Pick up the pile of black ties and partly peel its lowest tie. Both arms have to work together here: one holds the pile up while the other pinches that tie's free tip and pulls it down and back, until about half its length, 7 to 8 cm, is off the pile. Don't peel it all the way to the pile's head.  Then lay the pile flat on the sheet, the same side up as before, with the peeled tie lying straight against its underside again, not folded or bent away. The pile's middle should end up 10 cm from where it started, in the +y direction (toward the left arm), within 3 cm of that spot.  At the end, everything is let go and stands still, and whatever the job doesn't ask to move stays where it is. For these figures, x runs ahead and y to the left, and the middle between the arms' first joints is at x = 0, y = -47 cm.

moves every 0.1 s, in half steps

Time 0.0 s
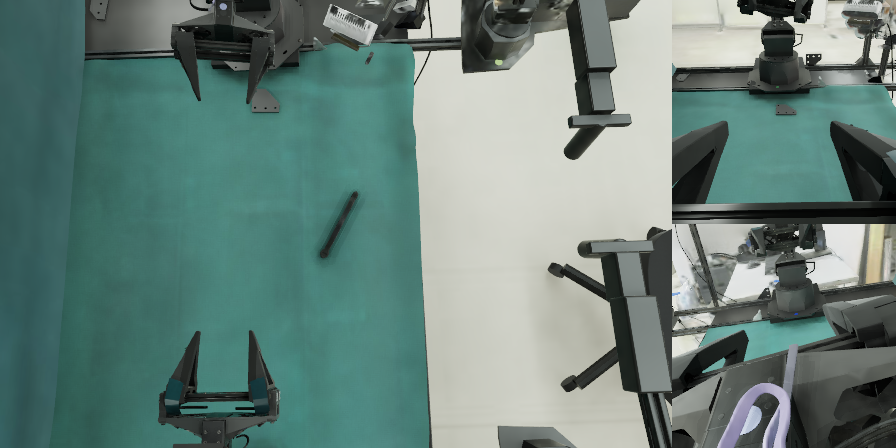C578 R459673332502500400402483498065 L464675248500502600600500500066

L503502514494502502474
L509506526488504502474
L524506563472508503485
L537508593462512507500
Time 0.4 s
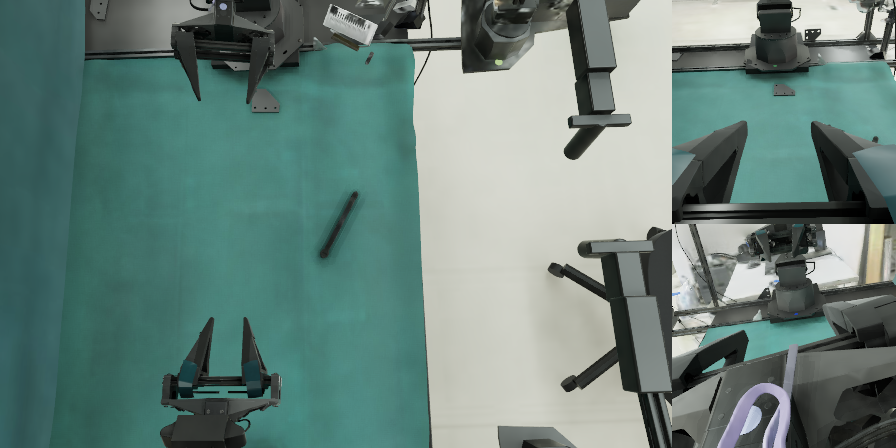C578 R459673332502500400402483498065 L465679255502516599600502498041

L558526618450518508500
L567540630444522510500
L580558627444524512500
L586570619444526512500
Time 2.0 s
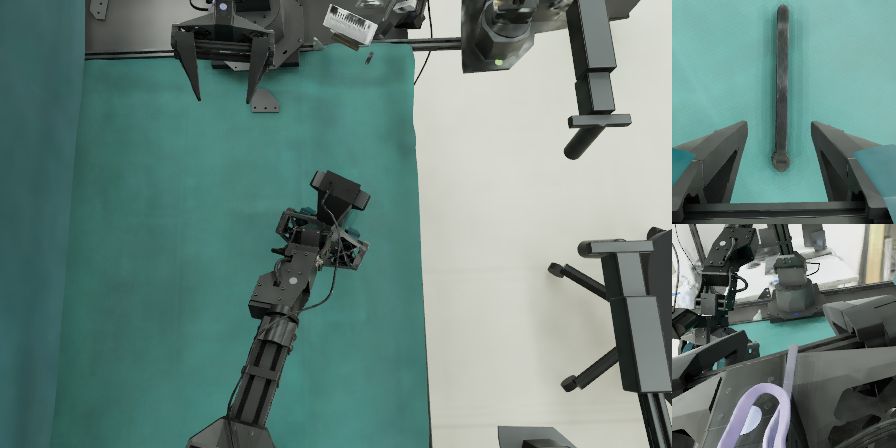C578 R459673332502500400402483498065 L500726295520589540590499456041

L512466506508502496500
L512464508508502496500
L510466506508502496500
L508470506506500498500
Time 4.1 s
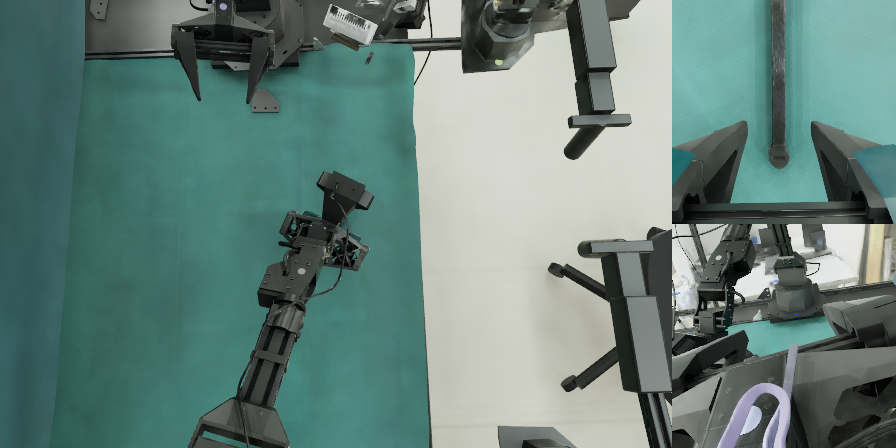C578 R459673332502500400402483498065 L499735294516594531589500455041

L490574498
L490562494
L490554492494500502500
L492540490494500502500
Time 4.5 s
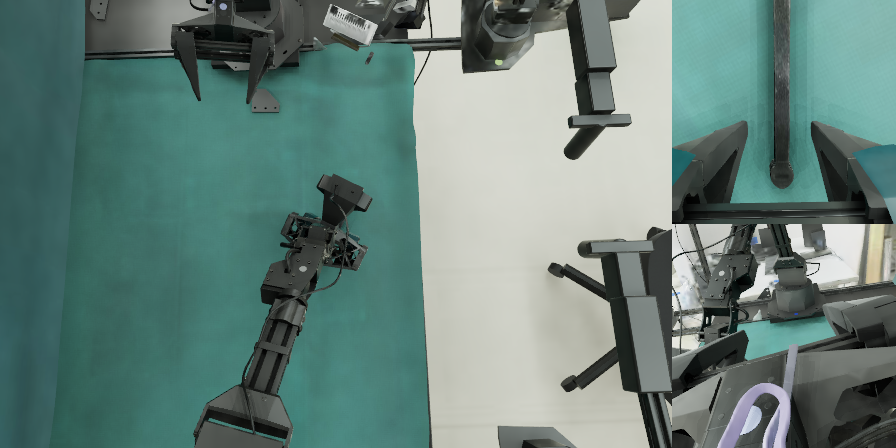C578 R459673332502500400402483498065 L499741295516594531589500455041

L492532490494500502500
L492528490
L492528490494500502500
L492528490494500502500
L492528490494500502500
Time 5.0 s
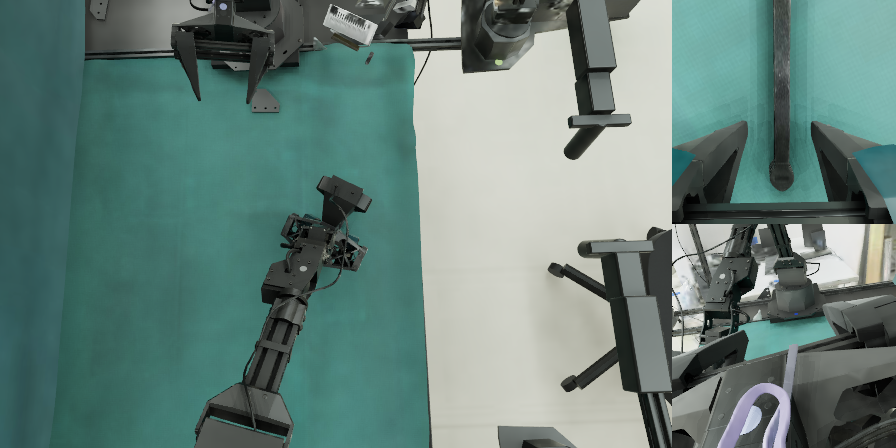C578 R459673332502500400402483498065 L499743294516594530589500455041

L492520492
L494512496
L498506496
hold
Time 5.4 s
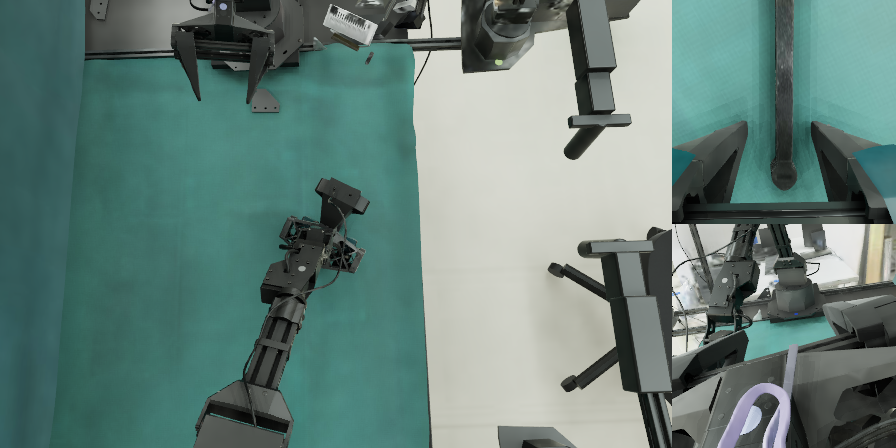C578 R459673332502500400402483498065 L498745293515594529589499455041

hold
hold
hold
R500500500500500500460 L500500500500500500460
R500500500500500500460 L500498502500500500460
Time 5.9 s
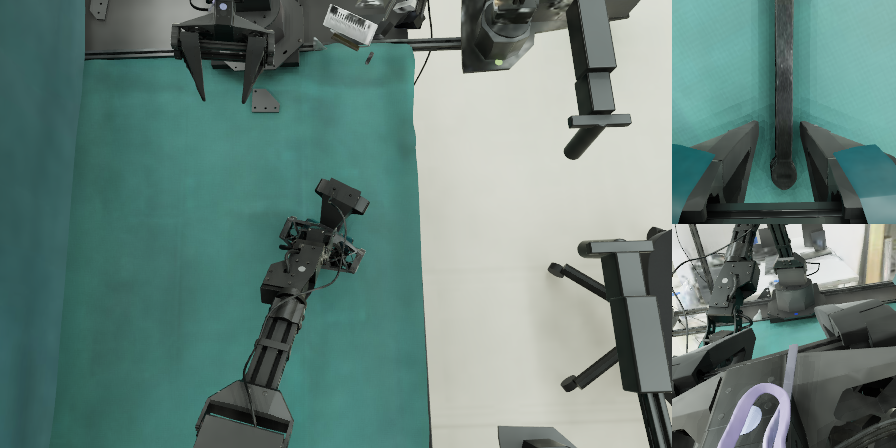C578 R459673332502500400402483498043 L498745293515595529589499455017

R500500500500500500462 L500498502500500500474
R500500500500500500480 L500498502500500500494
R500500500500500500492 L500498502500500500494
L500498502500500500494
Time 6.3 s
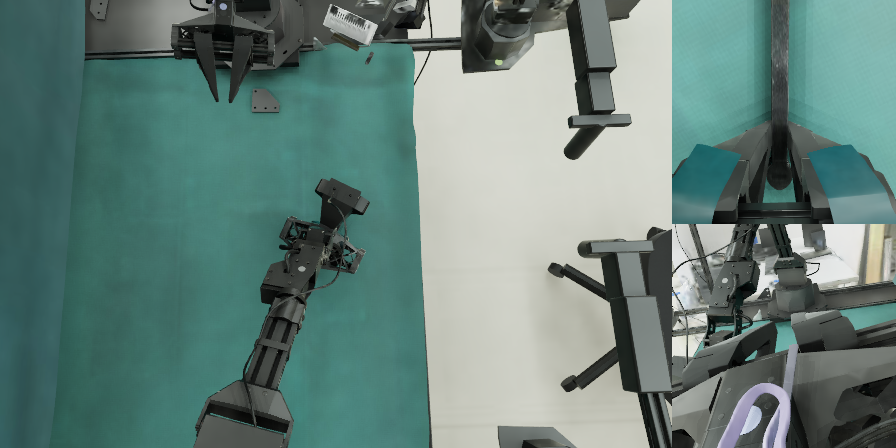C578 R459673332502500400402483498014 L498745293515595529589499455007

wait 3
L500488500
L500476502
R508506498500502506500 L498444500502494500494
R518512495498502512500 L494414498504488500494
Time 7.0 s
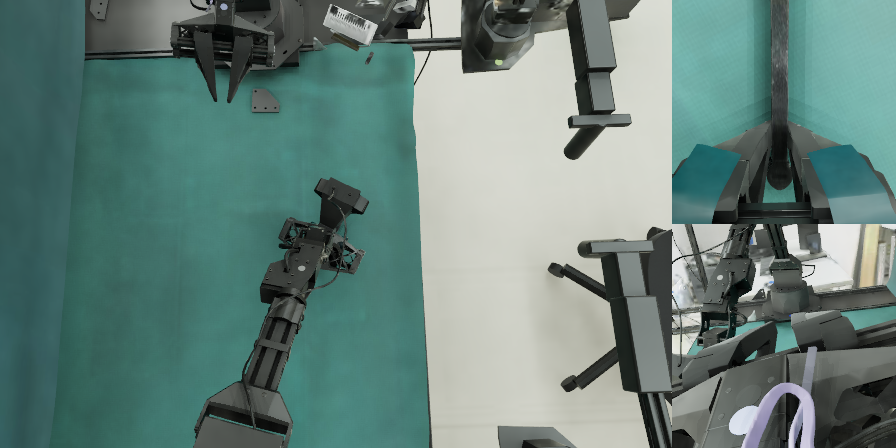C578 R459673331501499400402478499014 L497742292514595526590499457007

R544526488495504522500 L494380496506482500494
R536528489497504516500 L498402500508488498494
R547540486497508524500 L496398494508484498494
R557552478492516544500 L489388486506478500494
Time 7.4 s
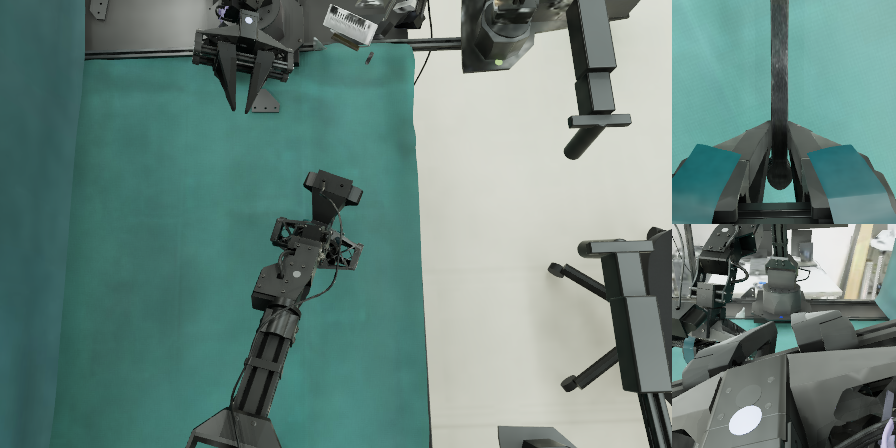C578 R466678329498496400408462504014 L495728290511595528595499468007

R583560471488516564500 L483364479506476500494
R583558469485518574500 L479360473506478500494
R575548465483518577500 L475362469506478500494
R566532456479518579500 L473376465506478500494
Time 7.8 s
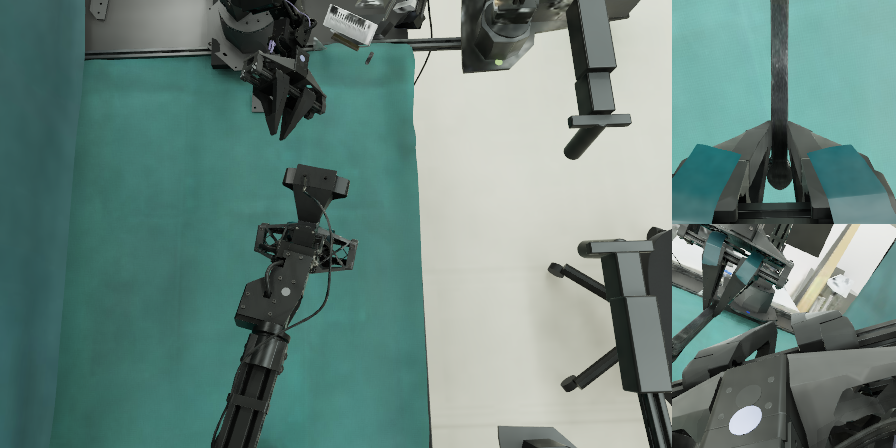C578 R480689323491487401437424516014 L491708285506595529598500482007

R562526454479518581500 L473388467506480500494
R550516456479516577500 L473408471506484500494
R540508457481514571500 L477422475506486498494
R523498463484510557500 L483442483506490498494
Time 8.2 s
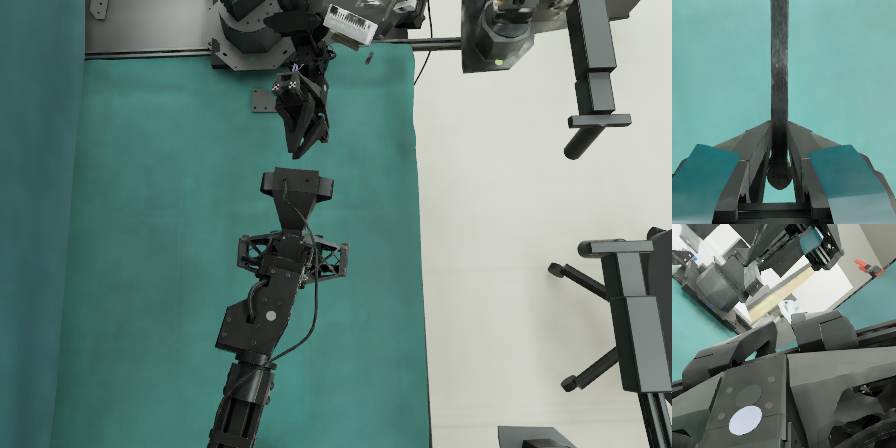C578 R485694318490477403473407525014 L487694280503595530600500491007

R500500500500500500500 L500500500500500500494
R500500500500500500500 L500500500500500500494
R518488501496498508500
R512486502494498504500
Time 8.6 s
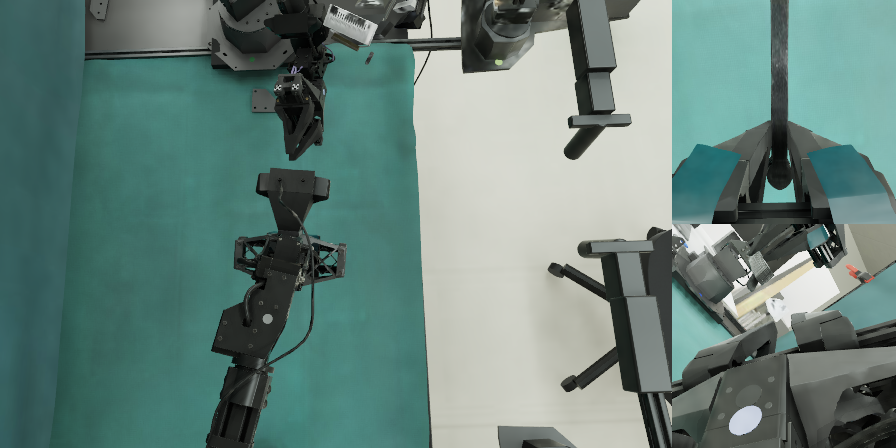C578 R484695318488478403479405524014 L486694280503595530600500492007

R508488504
R506490502
R506490500
R506490500
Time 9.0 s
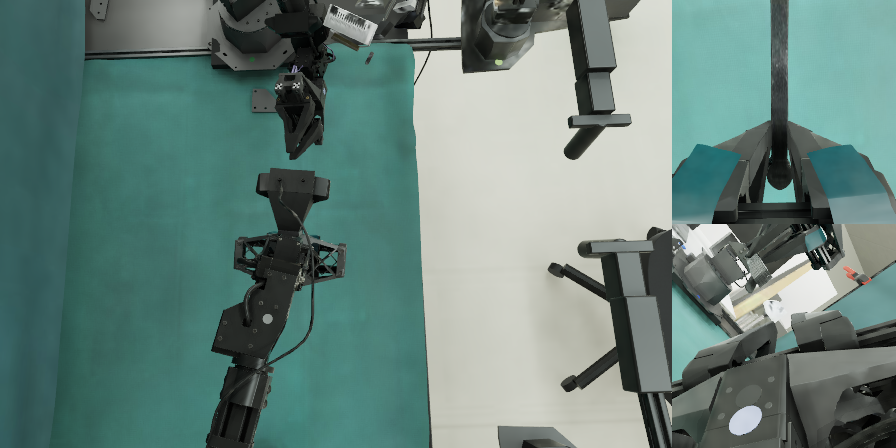C578 R484695319488477403479405525014 L486694280503595530600500492007

R506490500
R506492502
R504492502
R502492502
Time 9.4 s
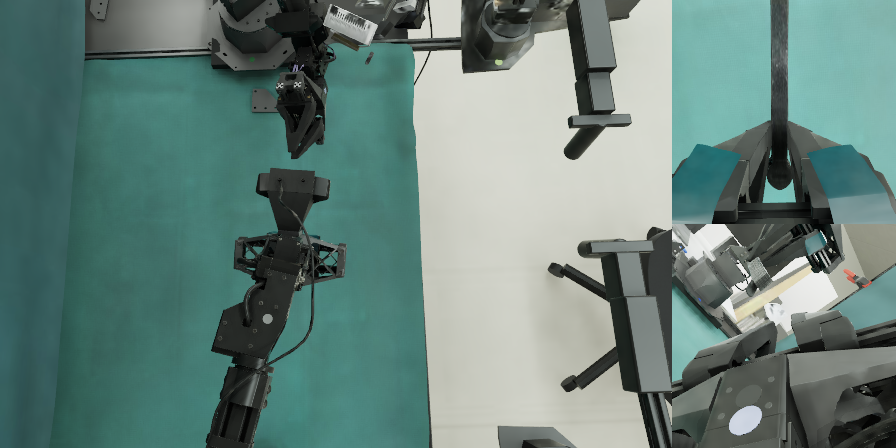C578 R485695319489476403479406525014 L486694280503595530600500492007

R500494500
hold
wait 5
R490498498500500502500 L488498500500498500494
R480500495500498506500 L474494499502496500494
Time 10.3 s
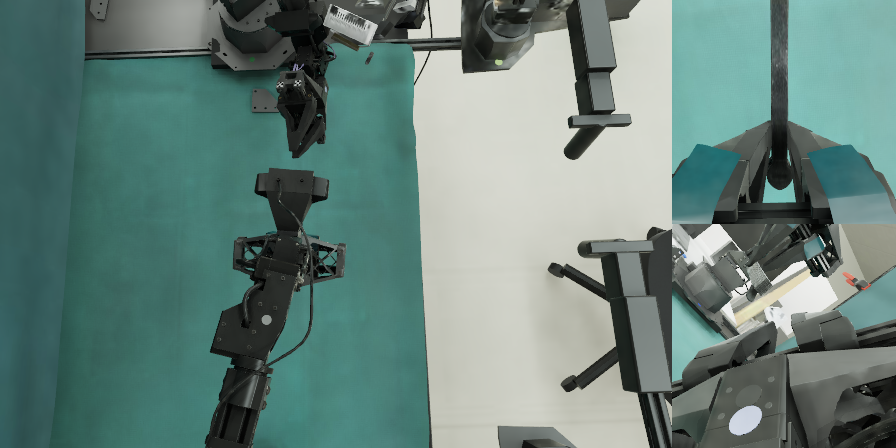C578 R485693319491475404478406526014 L485693280503595531600500493007

R456500492498498512500 L452490496502490500494
R434504490497500518500 L436490494500488500494
R428502485495500522500 L430490492500488502494
R431502482493498524500 L432492492500488502494
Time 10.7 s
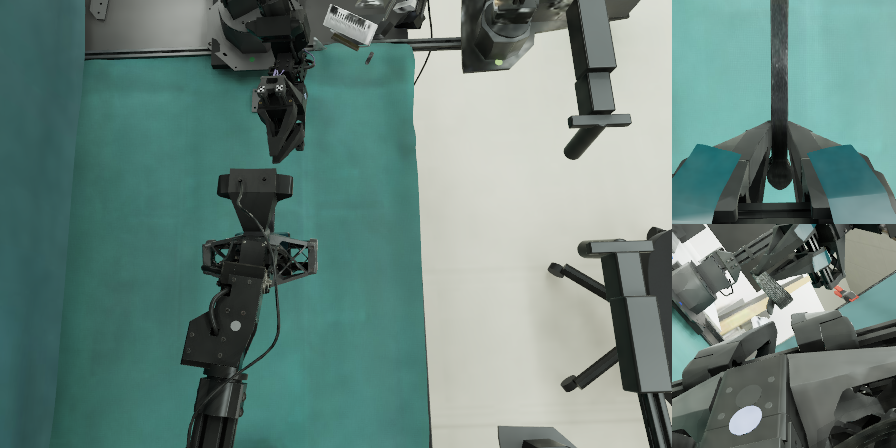C578 R476692315495470405486406530014 L475689280500594534600500501007

R447506480493496526500 L452496490500492500494
R461512479497496526500 L466502493
R479514483499496522500 L486506494
R491514486499498516500 L496508496
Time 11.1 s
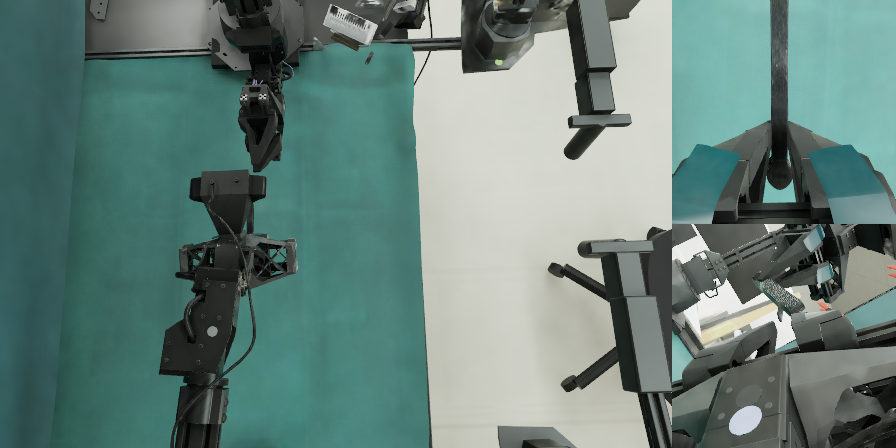C578 R471692312502466406496406533014 L469688279499594534600500505007

R496508492500500510500 L502508496
R496506496 L502508496
R494508498 L502508496
R492508498 L502508496
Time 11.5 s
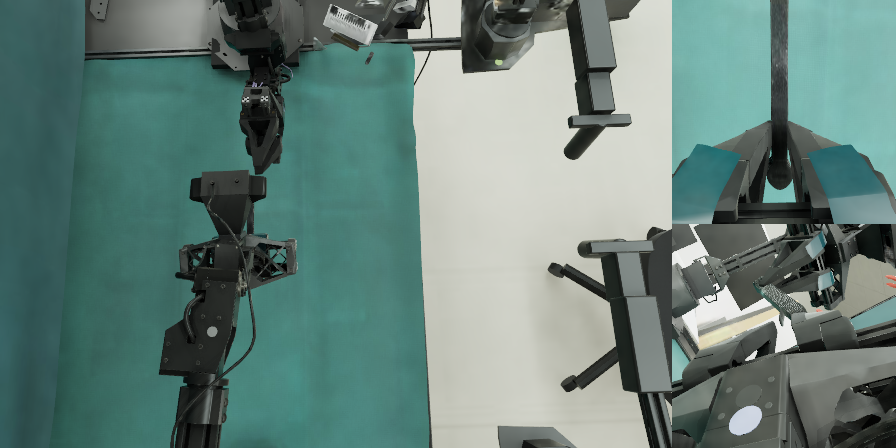C578 R471692311504466406498406534014 L469688279499594534600500504007

R492508498 L502508496
R490508498 L500506498
R492506500
R496506500 L500504500
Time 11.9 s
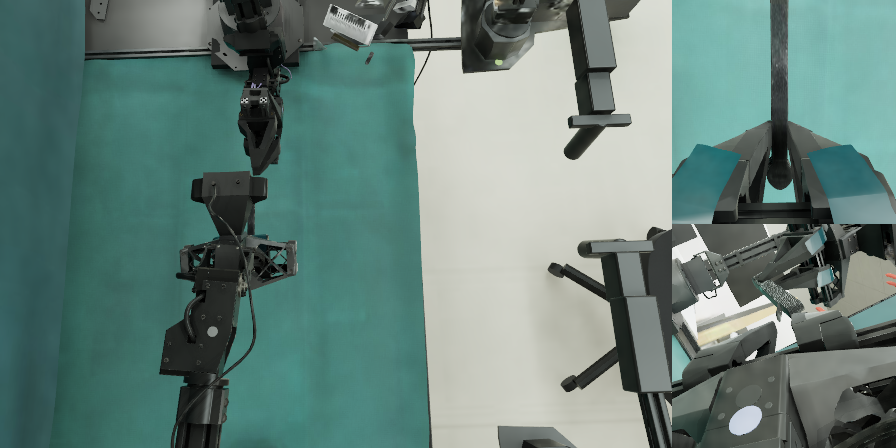C578 R470692311503466406499406534014 L469689279499594534600500503007

L500504500
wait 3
R500500494
R498502488
R499504480
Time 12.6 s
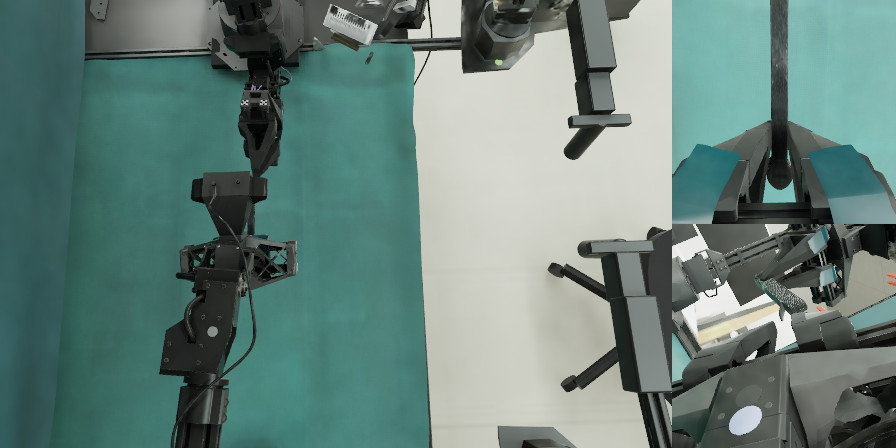C578 R470693310503467406500406533014 L469689279499594534600500503007

R497502476
R499502476
R499500478
R501500482
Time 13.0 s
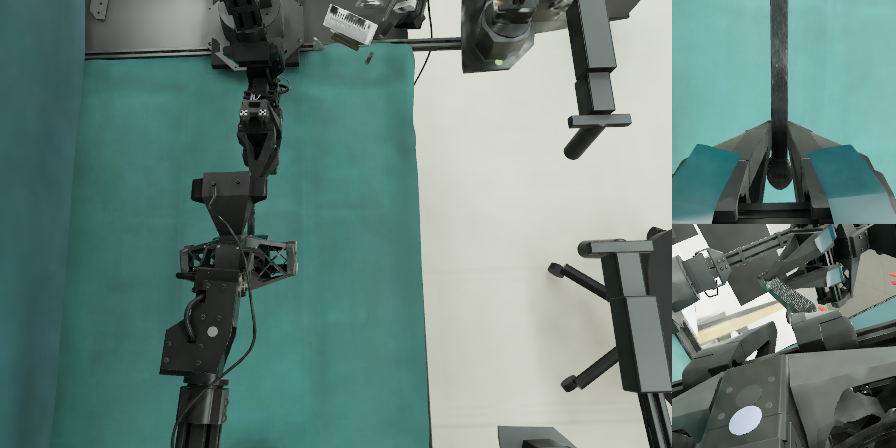C578 R470693306502467406500406533014 L469689279499594534600500503007

R501500484
R503498484
R501496486
R500496488
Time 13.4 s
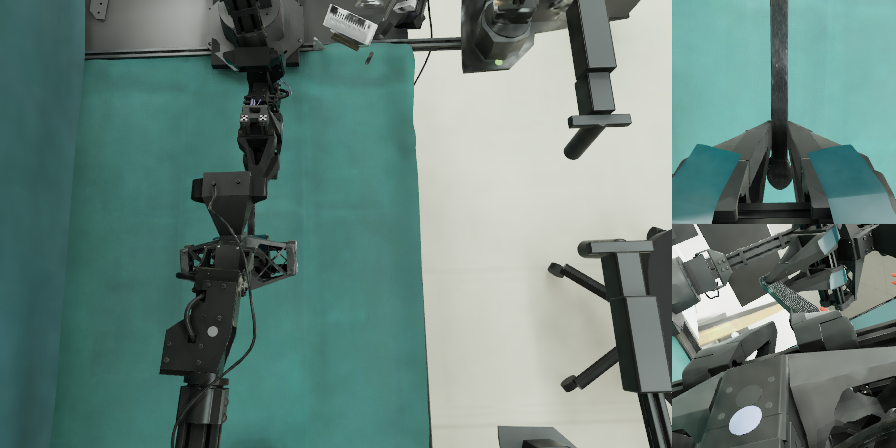C578 R470693304503467406499406533014 L469689279499594533600500503007

R498494490
R500496492
R500498494
R500498496
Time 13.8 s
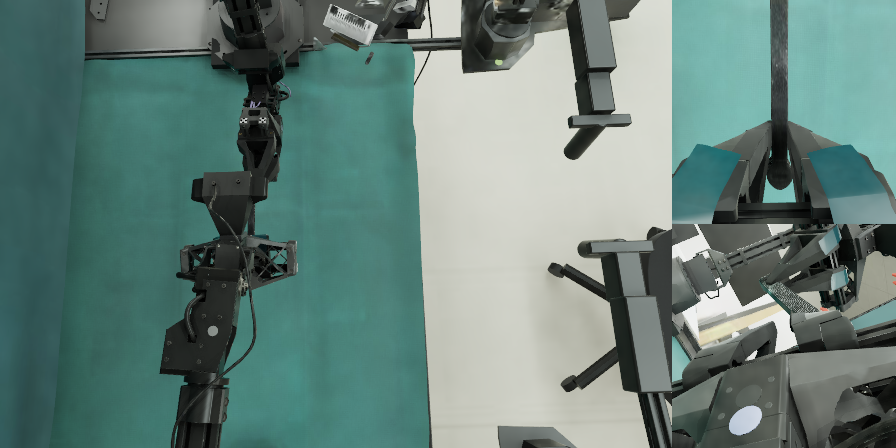C578 R470693303503467406500406533014 L469689279499594533600500503007

hold
hold
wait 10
R500494502500500500486
R500488502500500500486
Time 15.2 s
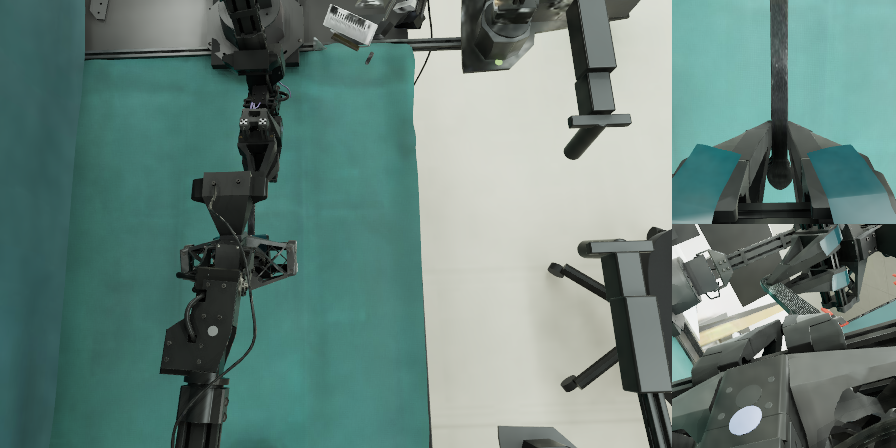C578 R470693303503467406500406533002 L469689279499594533600500503007

R500486502
R498490502
R500494500
R500500496
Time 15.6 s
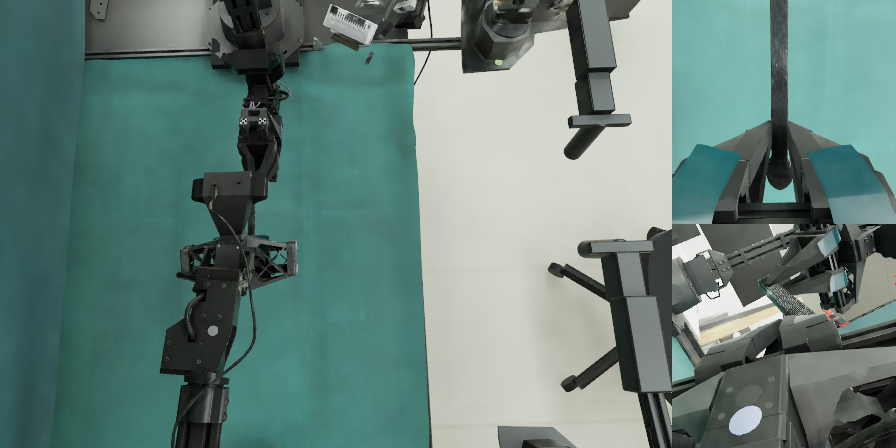C578 R470693303503468405500405532000 L469689279499594533600500503007

R501510486
R501520476
R499528470
R499532468
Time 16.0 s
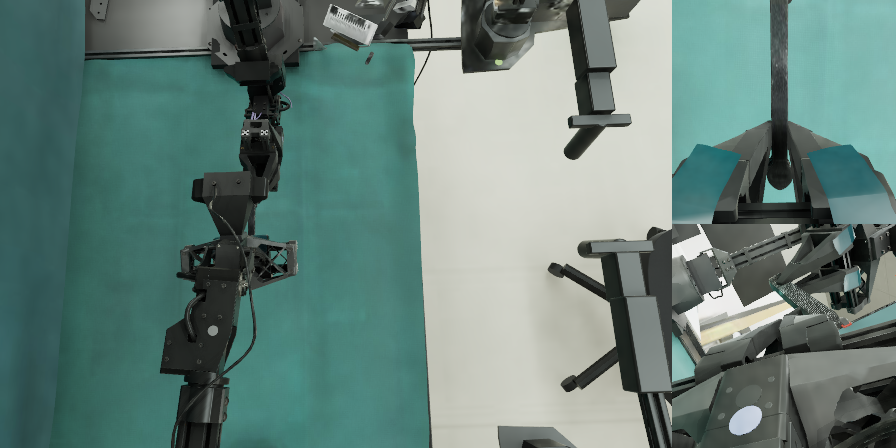C578 R470696298503467406500406533000 L469689279499594533600500503007

R501530470
R501532470
R501528474
R501526478
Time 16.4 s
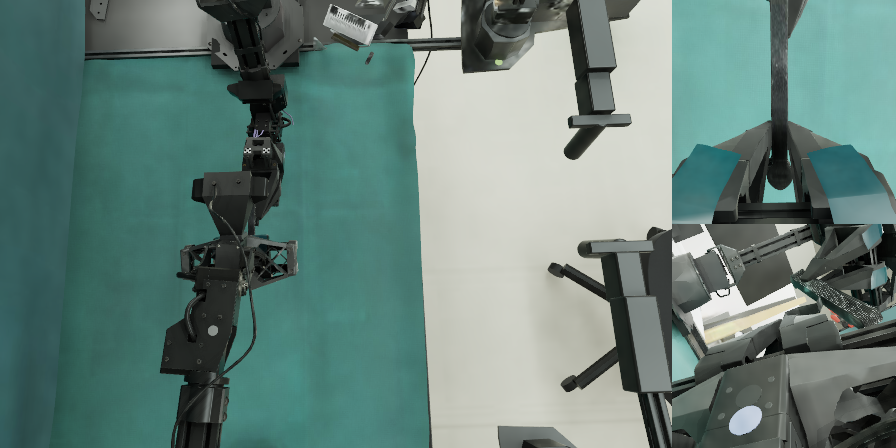C578 R470701293503467406501406533000 L469689279499594533600500503007

R501514484
R500508490
R500504496
hold
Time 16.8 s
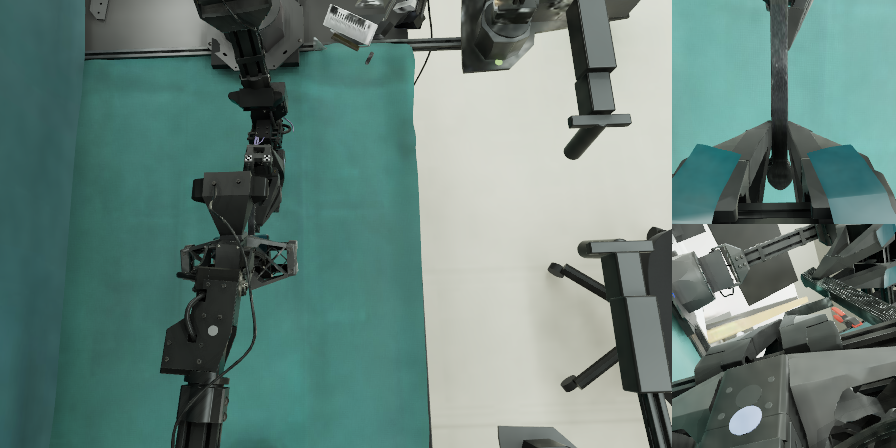C578 R471703292503467406501406533000 L469689279499594533600500503007

hold
hold
hold
hold
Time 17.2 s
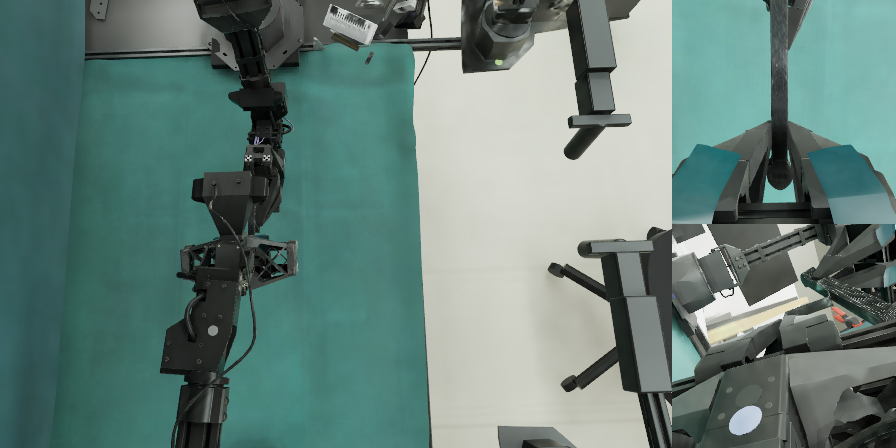C578 R471703292503467406500406533000 L469689279499594533600500503007

hold
hold
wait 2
R502500500500500500527
R500500500500500500527
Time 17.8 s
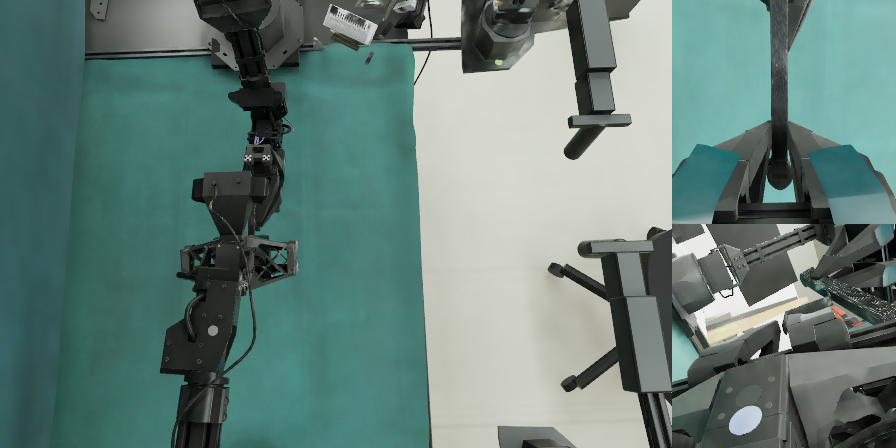C578 R470703292503467406500406533016 L469689279499594533600500503007

R500500500500500500519
hold
hold
hold
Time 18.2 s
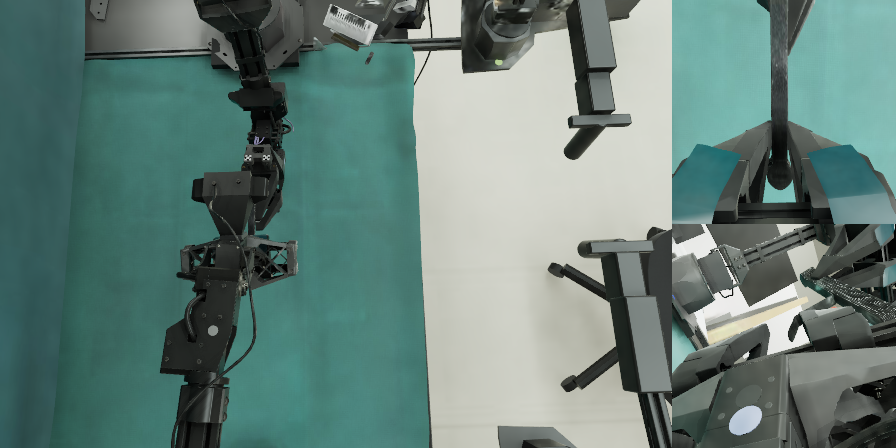C578 R470703292503467406500406533027 L469689279499594533600500503007

hold
R500502512504500500500
R499502524508500500500
R494496554516500501500 L508502496
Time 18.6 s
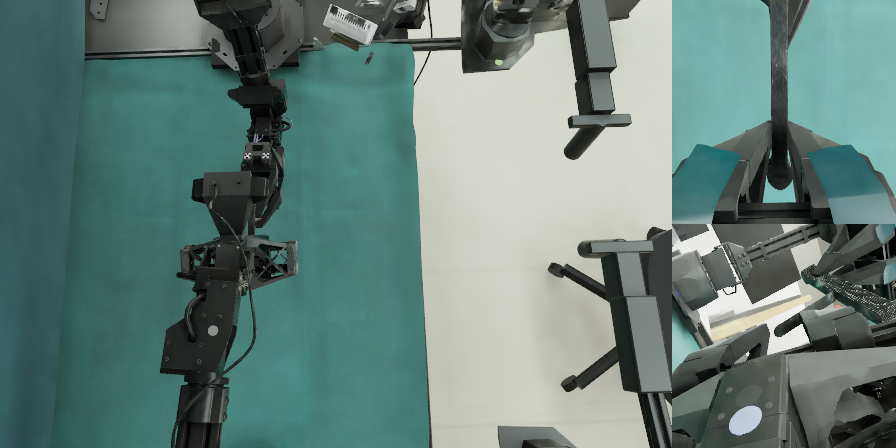C578 R470704294502470405500405530027 L469689279499594533600500503007

R491488578522500501500 L514502495
R487482592526498501500 L534508489
R483480595528498501500 L553518484498500500494
R475478595528498501500 L573536477
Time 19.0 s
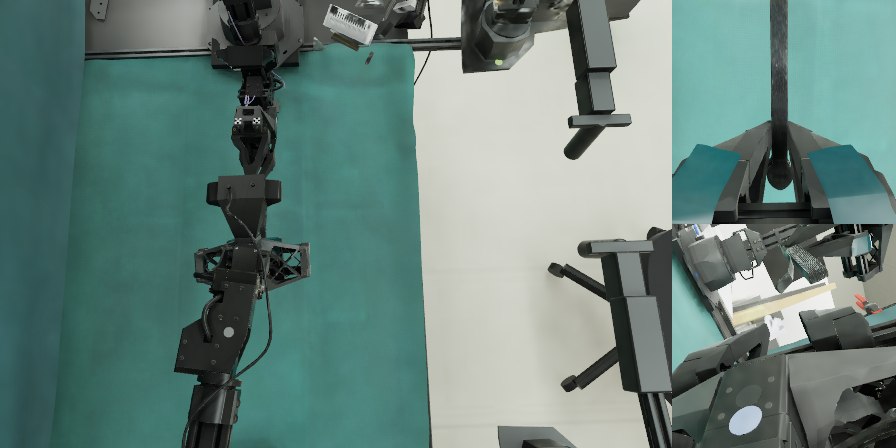C578 R467699308503483401499401517027 L475692277499595532600500505007

R465476591528500503500 L583550473496502502494
R461480577526500503500 L581570473
R466484563524500503500 L577584475
R476496543518500503500 L567604478496502502494
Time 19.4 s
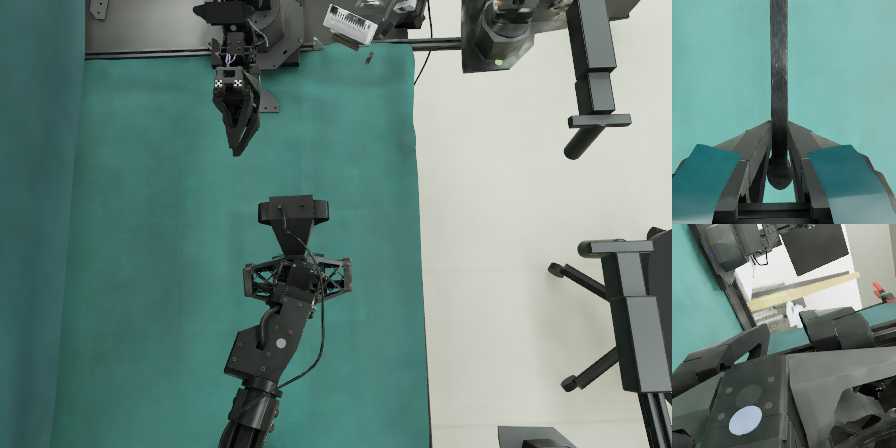C578 R461693320503496400499400504027 L489702274499595532600500505007

R485504529514500502500 L561614480494502502494
R493510516510500502500 L551616484494502502494
R498512508506500500500 L545614484494502502494
R500516504506500500500 L535608483
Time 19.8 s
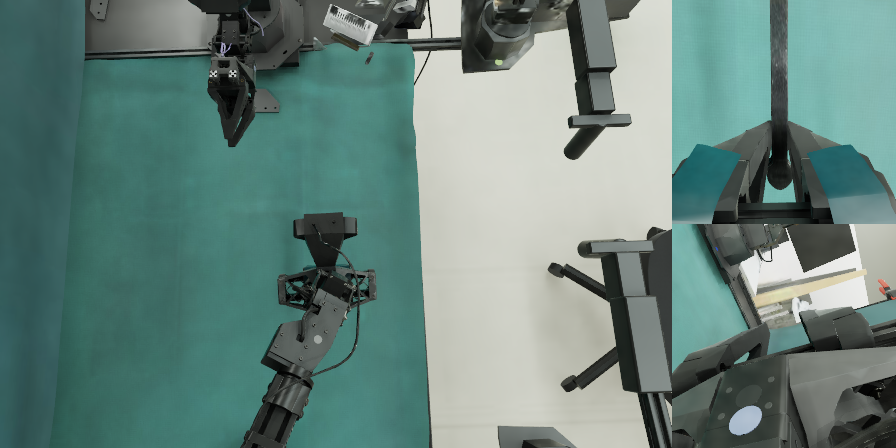C578 R460692323503498400500400502027 L498720272499595530600500505007

R500516502 L529602481
R500514502 L521592483
R500514502 L517584485494502502494
R500512500 L513574482494502502494
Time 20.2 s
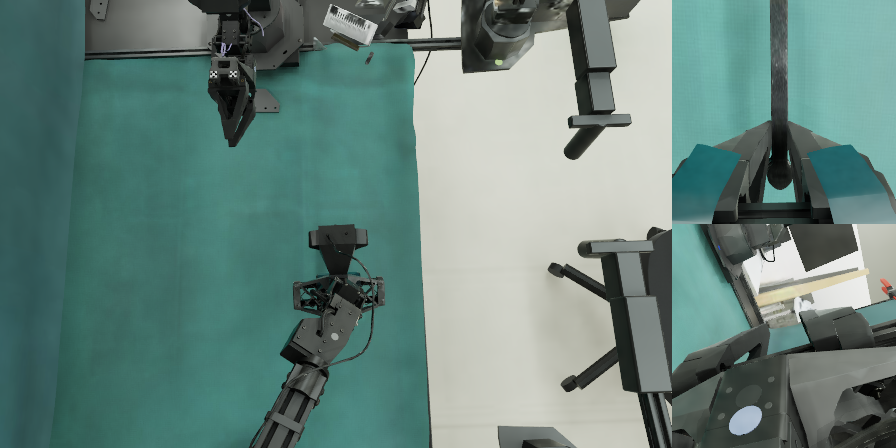C578 R460693323503500400500400500027 L502734271499596529600500504007

R500510500 L507566482
R500504500 L505556482
L503546482
L501534484
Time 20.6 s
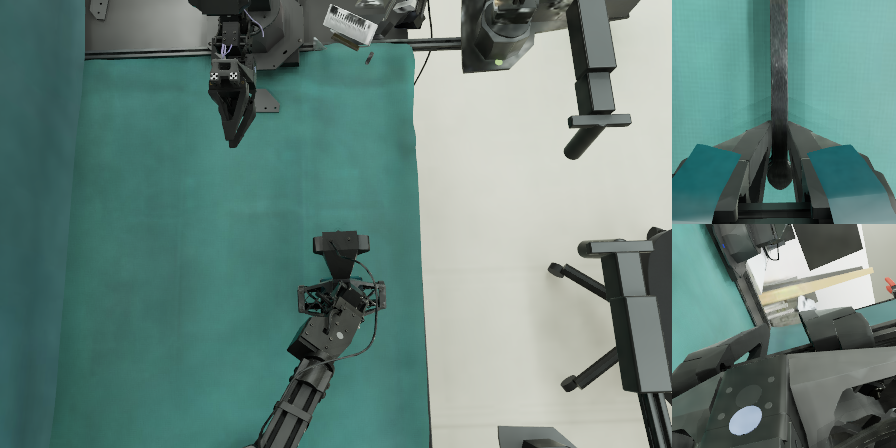C578 R460694323503501400500400499027 L503742270499596529600500504007

L499526484
L499520486
L498514488
L498512488
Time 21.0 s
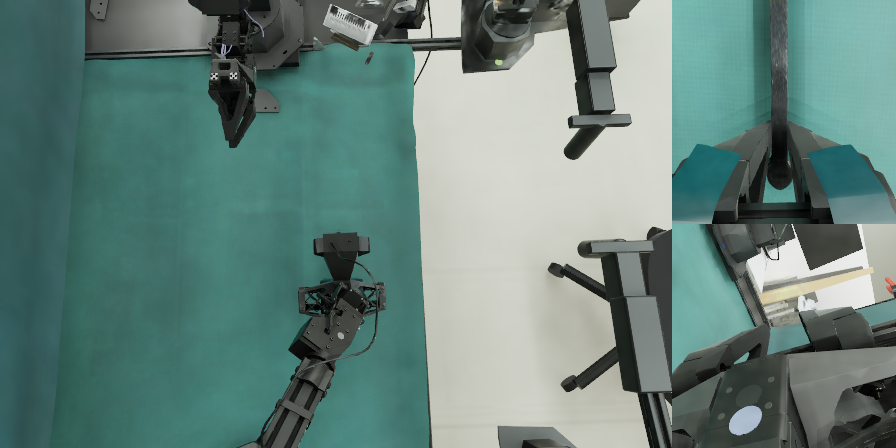C578 R460694323503501400500400499027 L503743269499596529600500504007

L498512488
L498512488
L498510490
L500508492
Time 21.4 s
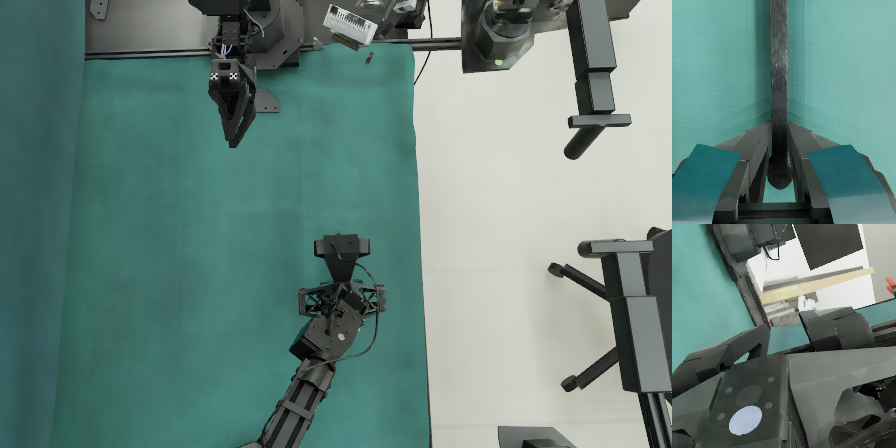C578 R460694323503501400500400499027 L503744269499596529600500504007

L498506494
L498504496
hold
hold
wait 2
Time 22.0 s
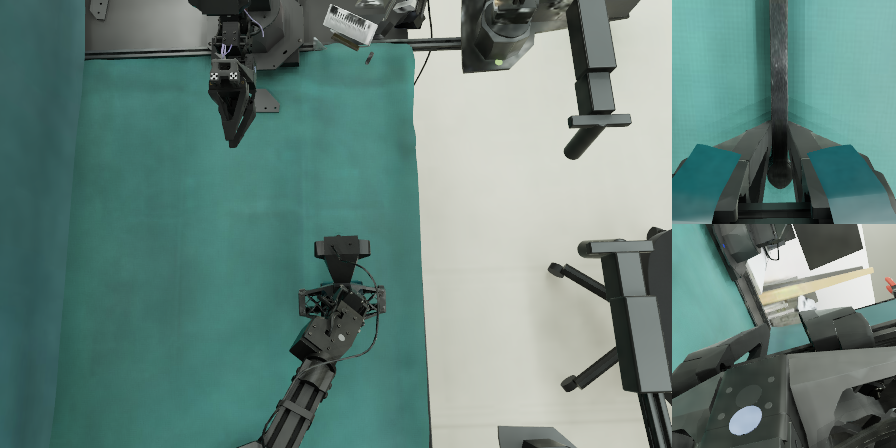C578 R460694323503501400500400499027 L503744268498596528600501504007

L500500498498500500526
L498500498498500500526
L500498502500500500519
L502496504
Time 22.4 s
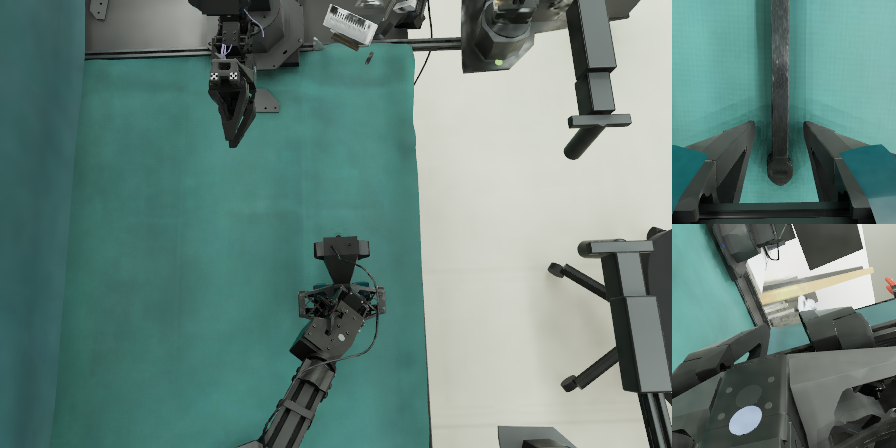C578 R460694323503501400500400499027 L503745267498596527600501504031

L502496504
L502496504
L502496504
L500486504504500500500
L500472506508500500500
L502436510516500501500
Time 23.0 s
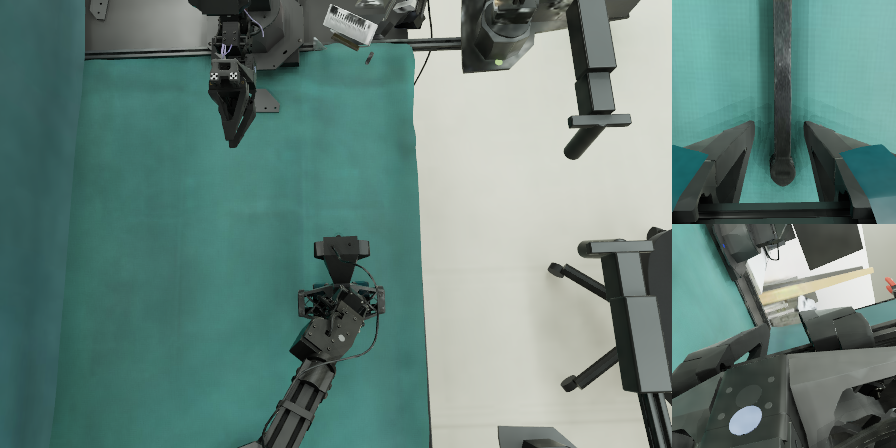C578 R460694323503501400500400499027 L503743268497596529600502504031

L504406512526500499500
L504388512530500499500
L502384512530500499500
L500406510524500501500
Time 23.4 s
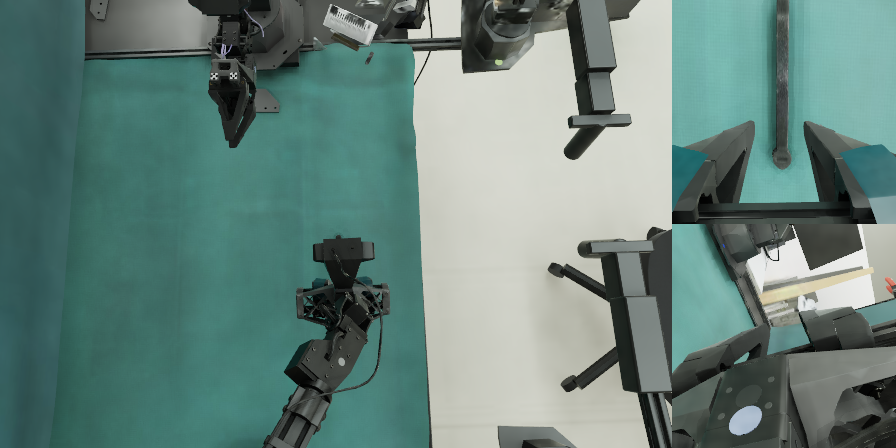C578 R460694323503501400500400499027 L503726270497590543600501504031

L500430508518500501500
L502460504512500500500
L502476502506500498500
L502486502
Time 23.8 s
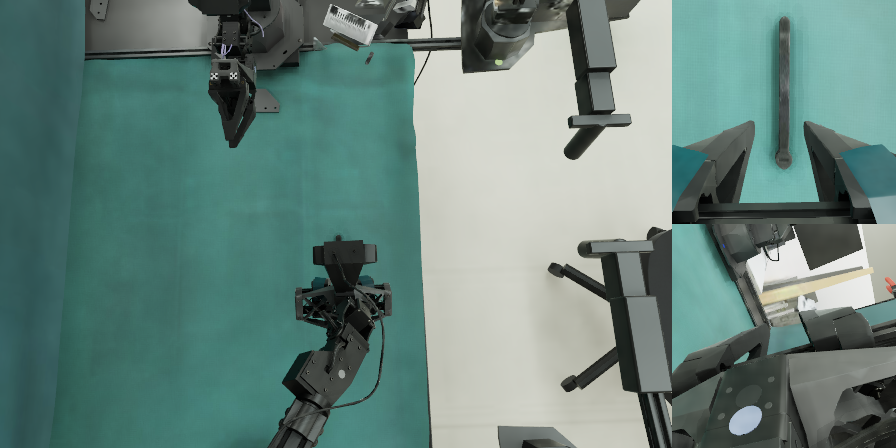C578 R460694323503501400500400499027 L503721271496588548600502504031

L500486502
L500488502
L500488502
L500492502
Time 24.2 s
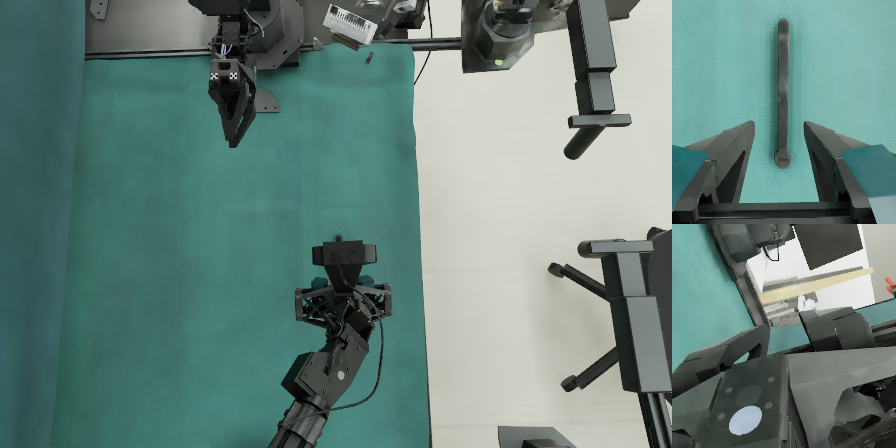C578 R460694323503501400500400499027 L503720271497587548600501504031

L500494502
hold
hold
hold
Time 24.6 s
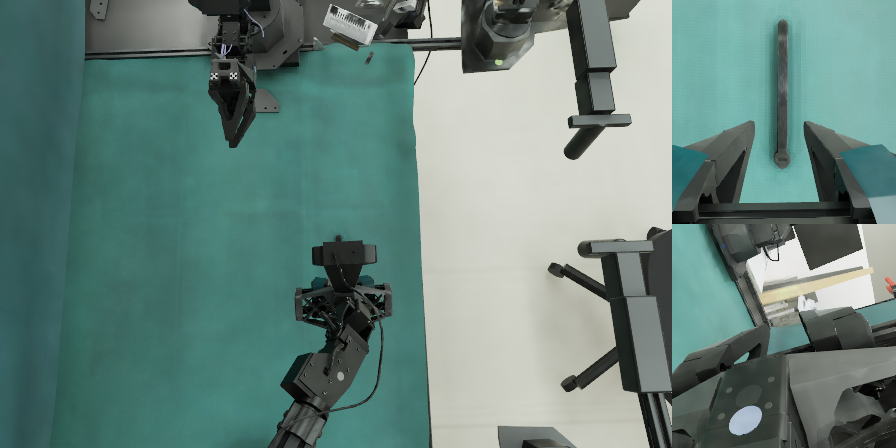C578 R460694323503501400500400499027 L503720271497587549600501504031

hold
hold
hold
hold
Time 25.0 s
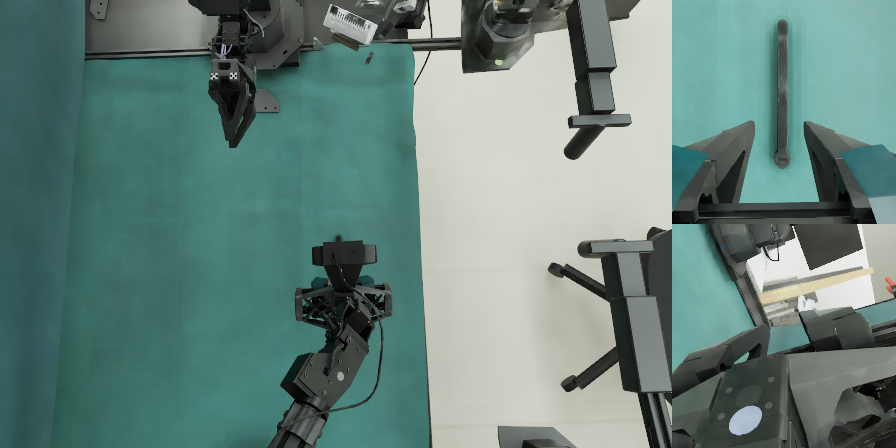C578 R460694323503501400500400499027 L503720271497587549600501504031

hold
hold
hold
hold
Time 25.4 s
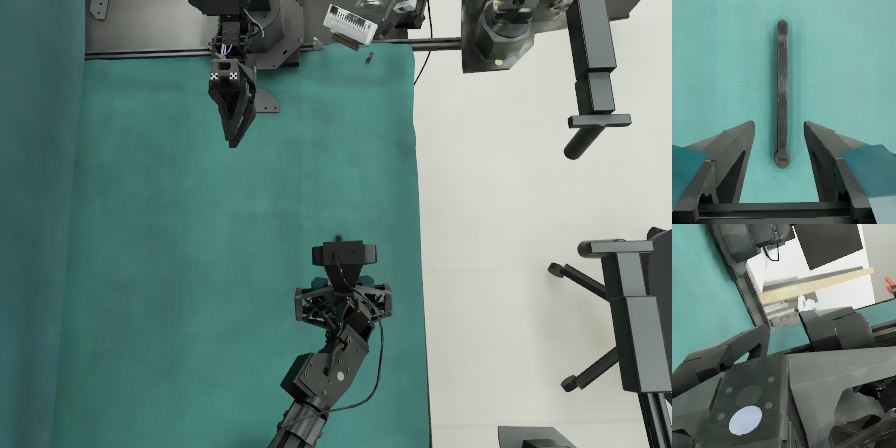C578 R460694323503501400500400499027 L503720271497587549600501504031

done
